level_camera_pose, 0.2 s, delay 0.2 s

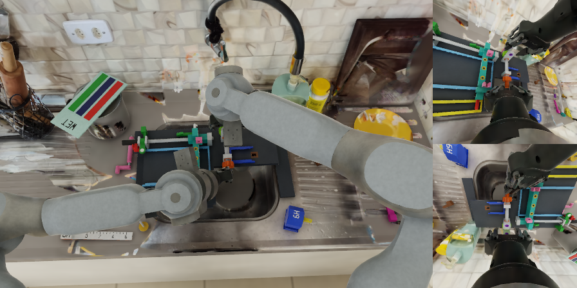R 28 817 499, -1 94 33, -100 0 -5, 54. L 35 858 383, 37 77 52, 89 -46 5, 15. Camera 952, 0 88 48, 100 0 0
R507704375499594533400500495054 L509714346537577552589454505015

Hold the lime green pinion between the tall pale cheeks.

L509714348537577552589454505000
